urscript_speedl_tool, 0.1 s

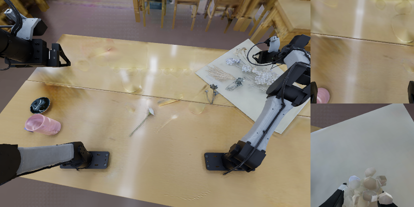R 621 557 618, -12 61 78, 99 -1 16, 27. L -344 306 312, 3 89 45, 100 -2 -2, 98. Camera 617, -1 89 46, 100 1 0

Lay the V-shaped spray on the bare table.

speedl(in_tool([0.007, 0.003, -0.001, 0.00, 0.00, 0.00]), a=5) # right
rq_move(255) # right
speedl(in_tool([0.000, 0.000, 0.000, 0.00, 0.00, 0.00]), a=5) # left
rq_move(0) # left
